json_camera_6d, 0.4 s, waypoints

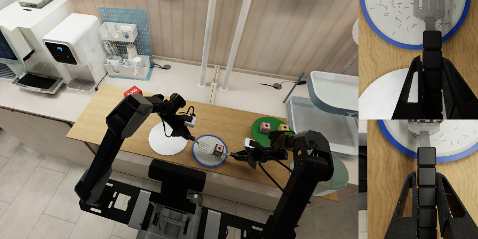R 270 170 869, -74 20 65, 30 -76 57, 16. L 41 79 878, 57 63 53, -34 76 -55, 16. Camera 904, 0 -58 -82
{"right": {"position": [0.270, 0.170, 0.869], "rotation": [-0.608, -0.614, -0.503, 0.299, -0.765, 0.571], "gripper": 0.016}, "left": {"position": [0.041, 0.079, 0.878], "rotation": [0.751, -0.128, -0.648, -0.342, 0.764, -0.547], "gripper": 0.016}}

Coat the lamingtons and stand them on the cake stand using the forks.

{"right": {"position": [0.272, 0.166, 0.867], "rotation": [-0.600, -0.611, -0.516, 0.306, -0.771, 0.558], "gripper": 0.000}, "left": {"position": [0.042, 0.077, 0.877], "rotation": [0.746, -0.131, -0.653, -0.344, 0.764, -0.546], "gripper": 0.000}}
